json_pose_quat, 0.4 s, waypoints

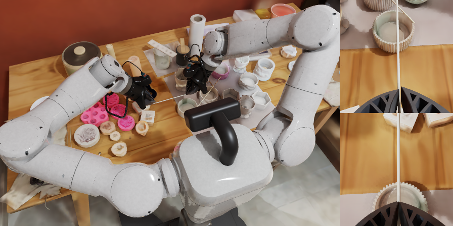R 378 -92 143, 0 42 -91, 100 1 0, 1. L 377 67 155, -1 -57 -82, -100 1 1, 12. Camera -187 190 931, 52 -18 -83, -33 -94 0
{"right": {"position": [0.378, -0.092, 0.143], "rotation": [0.153, -0.687, -0.693, -0.155], "gripper": 0.001}, "left": {"position": [0.377, 0.067, 0.155], "rotation": [0.216, 0.673, -0.676, 0.208], "gripper": 0.012}}

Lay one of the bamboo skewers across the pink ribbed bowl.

{"right": {"position": [0.412, -0.204, 0.141], "rotation": [0.116, -0.820, -0.529, -0.184], "gripper": 0.000}, "left": {"position": [0.400, 0.150, 0.157], "rotation": [0.164, 0.807, -0.500, 0.268]}}
